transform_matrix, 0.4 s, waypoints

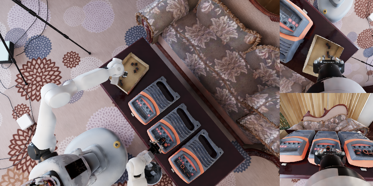R 609 -147 97, 79 8 -61, 10 -100 0, 21. L 623 382 77, 13 11 -99, -67 74 -1, 30. Camera 500 -24 1447, 11 16 -98, 84 -55 0
right matrix: 0.609 0.097 0.787 0.609 0.059 -0.995 0.077 -0.147 0.791 0.000 -0.612 0.097; gripper: 0.021
left matrix: -0.730 -0.671 0.130 0.623 -0.663 0.741 0.106 0.382 -0.168 -0.009 -0.986 0.077; gripper: 0.030

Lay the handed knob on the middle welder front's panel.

right matrix: 0.611 0.095 0.786 0.609 0.058 -0.995 0.075 -0.148 0.790 -0.001 -0.614 0.092; gripper: 0.006
left matrix: -0.730 -0.671 0.131 0.623 -0.661 0.742 0.115 0.384 -0.174 -0.002 -0.985 0.077; gripper: 0.031
